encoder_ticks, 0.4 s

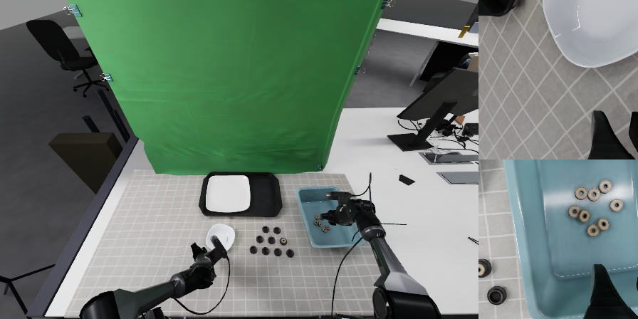R joints -8 83 -67 0 58 -3, 329 -340 174, 31 -5 -95, -8 -100 3, 29. L joints -54 77 -32 46 47 -31, 228 190 81, 52 17 -84, -65 -56 -52, 22. Camera -48 33 923, 69 1 -72, 0 -100 -2
1953,2998,1291,2046,2711,2018,29,1434,2929,1679,2571,2579,1690,22

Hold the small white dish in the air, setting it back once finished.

1914,3171,1151,2055,2787,2007,28,1303,3091,1609,2709,2655,1601,22
